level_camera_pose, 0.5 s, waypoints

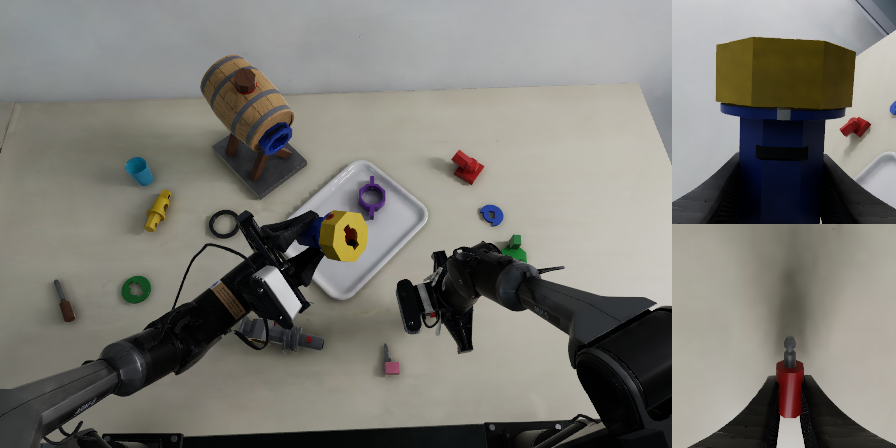R 180 826 237, -2 100 2, -17 -3 98, 13. L -30 595 279, 75 1 67, 41 79 -46, 41. Camera 857, 0 90 44, 100 0 0
R545707309498600502483497598013 L493649320575501567541579454041

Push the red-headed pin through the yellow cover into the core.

R526684300456588519524491597001 L493649320575501567541579454028
